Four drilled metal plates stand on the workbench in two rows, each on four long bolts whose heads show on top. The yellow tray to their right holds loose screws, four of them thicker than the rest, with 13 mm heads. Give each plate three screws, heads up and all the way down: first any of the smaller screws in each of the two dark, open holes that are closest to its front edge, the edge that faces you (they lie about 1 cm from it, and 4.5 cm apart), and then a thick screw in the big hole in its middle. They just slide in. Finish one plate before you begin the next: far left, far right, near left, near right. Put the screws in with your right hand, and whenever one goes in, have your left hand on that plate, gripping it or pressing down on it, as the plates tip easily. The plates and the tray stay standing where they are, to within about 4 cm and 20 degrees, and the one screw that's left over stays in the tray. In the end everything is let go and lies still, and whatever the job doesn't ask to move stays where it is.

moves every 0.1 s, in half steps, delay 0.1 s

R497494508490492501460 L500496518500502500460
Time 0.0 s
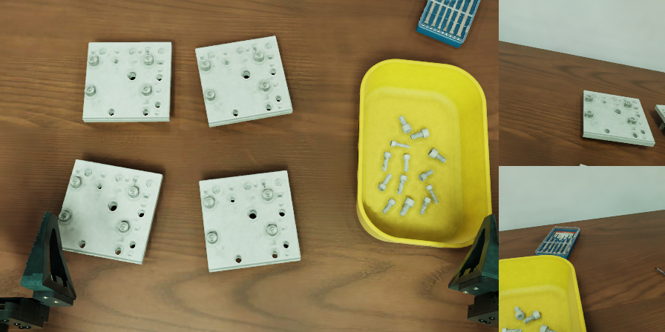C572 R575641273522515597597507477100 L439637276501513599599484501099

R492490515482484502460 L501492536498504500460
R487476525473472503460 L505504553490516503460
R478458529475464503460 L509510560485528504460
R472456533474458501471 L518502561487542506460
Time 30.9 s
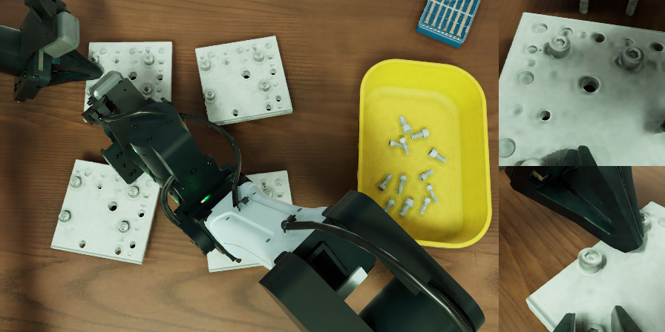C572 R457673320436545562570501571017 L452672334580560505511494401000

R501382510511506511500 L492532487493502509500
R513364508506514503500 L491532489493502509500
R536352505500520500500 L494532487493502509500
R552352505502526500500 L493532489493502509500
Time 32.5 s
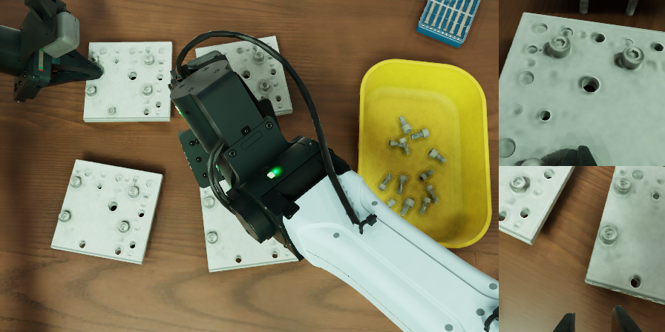C572 R496659308478583552591499540017 L452672334580560505511494401000

R571430511499526504500 L494530487493502509500
R571428515499526504500 L494530487493502509500
R573428515499526506500 L494532487493502507500
R564426518501524506500 L494530487493502507500
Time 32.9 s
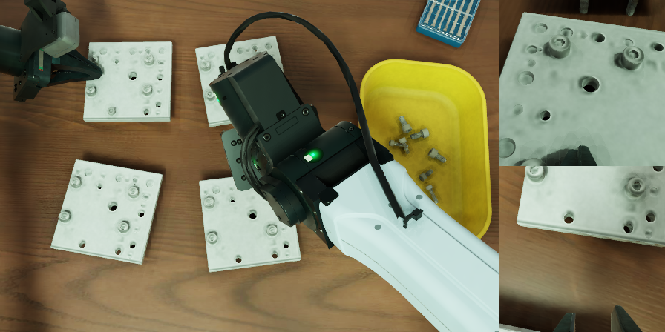C572 R511660304491591541596497528017 L452672334580560505511494401000

R562426518501524508500 L494530487493502507500
R562428516499524508500 L492532487493502509500
R558432518501522510500 L492532487493502509500
R558436518501522510500 L494532487493502509500
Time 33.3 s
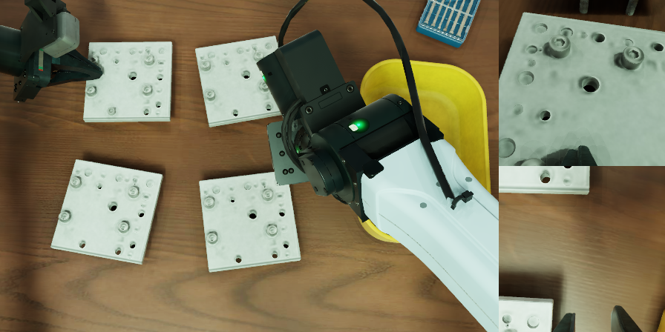C572 R525658301500596529599496514017 L452672334580560505511494401000

R563440514499522510500 L494532487493502509500
R558444516499520510500 L494530487493502509500
R560448516499520510500 L494530487493502509500
R563456514497520510500 L494530487493502507500
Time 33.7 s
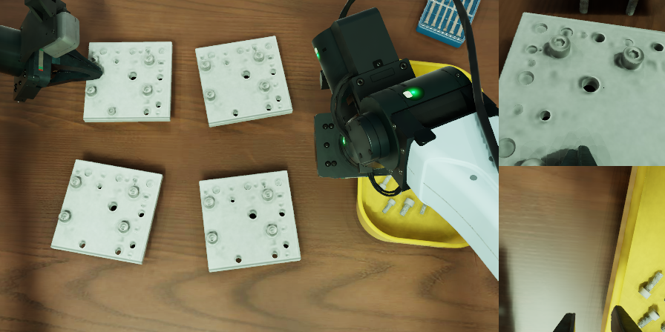C572 R536657298503598518600496503017 L452672334580560505511494401000

R559462514497518510500 L494530487493502507500
R560478516495520509500 L494530487493502507500
R561494514491520509500 L492532487493502509500
R553500513493516507500 L492532487493502509500
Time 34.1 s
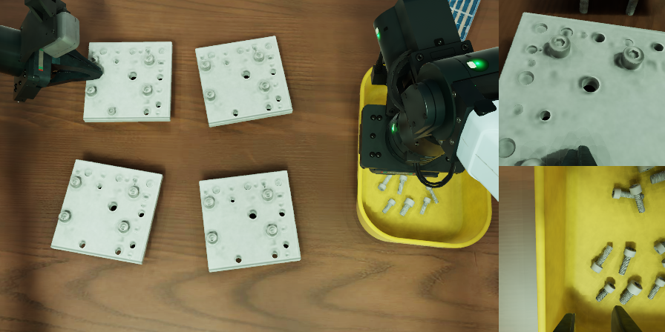C572 R548658296503600507599498490017 L452672334580560505511494401000

R538518515491516509500 L492532487493502509500
R526526519493516509500 L494532487493502509500
R520534521491516509500 L494532487493502509500
R511514522497512508500 L494530487493502507500
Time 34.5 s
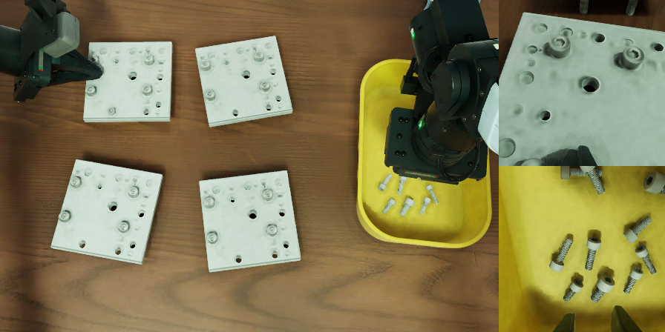C572 R554666294502600494598497481017 L452672334580560505511494401000

R505506525501512506500 L494530487493502507500
R502500531505510507500 L494530487493502509500
R502504531505512507500 L492532487493502509500
R502504529505510505500 L492532487493502509500
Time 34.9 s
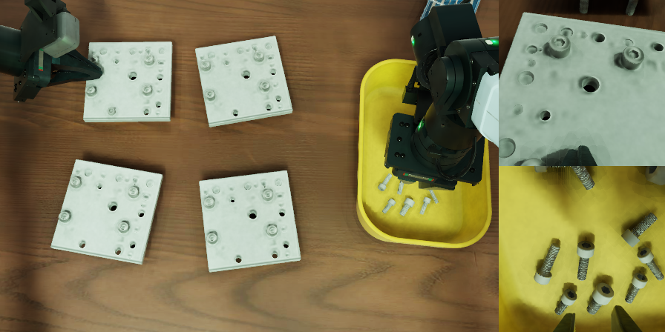C572 R555671293499599487597497476017 L452672334580560505511494401000

R502498531507510505500 L494530487493502509500
R502496533507508505500 L494532487493502509500
R504490535509506505500 L494530487493502507500
R502490534512504504500 L494530487493502507500
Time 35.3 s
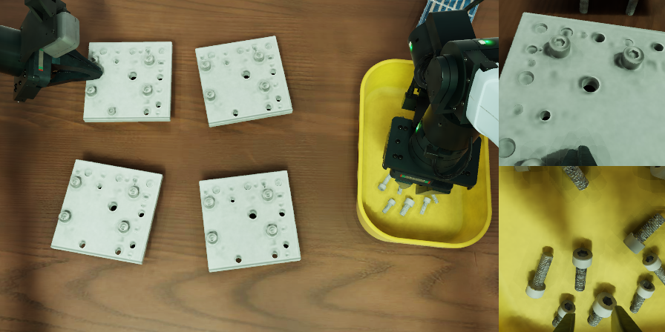C572 R555674293498599483596497473017 L452672334580560505511494401000

R502492534514504504500 L494530487493502507500
R502494533514504504500 L492532487493502509500
R502492531512502504500 L492532487493502509500
R503490527512502502500 L492532487493502509500
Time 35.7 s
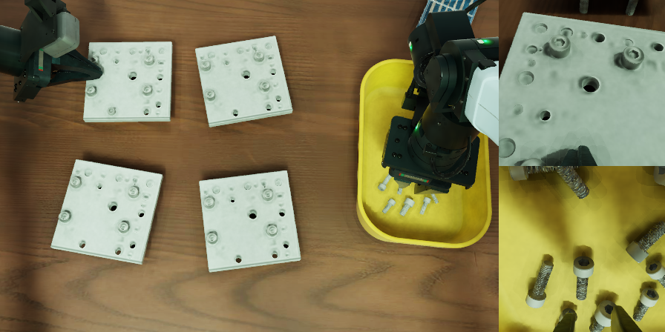C572 R554675293497599483596498472017 L452672334580560505511494401000

R503490527512502502500 L494532487493502509500
R503488527512502502500 L494530487493502509500
R503488527512502502500 L494530487493502507500
R503488527512502502500 L494530487493502507500
R503488523510502501500 L493530489493502509500
